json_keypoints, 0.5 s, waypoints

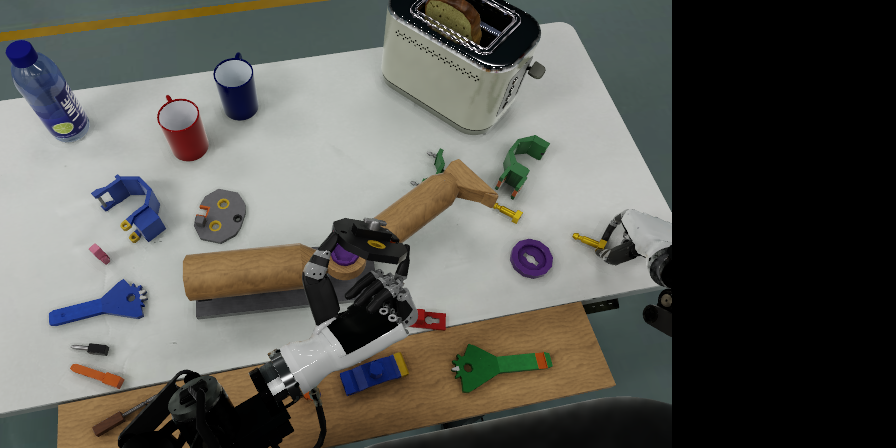R 425 -476 8, 41 52 -75, 79 -61 1, 16, tips -58 127 174, -66 169 193, -64 126 142, -82 132 131, -102 138 120. L 365 -53 286, 92 -22 32, -12 -94 -33, 80, tips 18 104 182, 17 215 187, 28 136 142, 50 141 136, 71 145 129. Camera 98 30 867, 46 -8 -89, -17 -99 0
{"right": {"points": [375.2, -538.6, 97.7, 410.6, -465.1, 7.9, 438.8, -486.7, 8.4], "thumb": [-58.2, 127.4, 174.4], "index": [-65.5, 168.7, 193.2], "middle": [-63.5, 126.5, 142.2], "ring": [-82.5, 131.8, 130.6], "little": [-101.6, 137.5, 119.9]}, "left": {"points": [254.5, -25.9, 248.0, 359.5, -99.5, 269.4, 370.9, -6.3, 302.4], "thumb": [18.1, 104.4, 182.4], "index": [16.6, 215.2, 186.7], "middle": [28.2, 135.8, 142.3], "ring": [49.6, 140.7, 135.6], "little": [70.7, 144.9, 128.9]}}

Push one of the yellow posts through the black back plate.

{"right": {"points": [376.7, -498.0, 166.9, 409.9, -429.5, 73.6, 427.9, -437.6, 76.3]}, "left": {"points": [254.6, -25.9, 248.0, 361.9, -79.4, 276.5, 368.4, -26.5, 295.3], "thumb": [18.0, 104.2, 182.3], "index": [16.6, 215.1, 186.8]}}
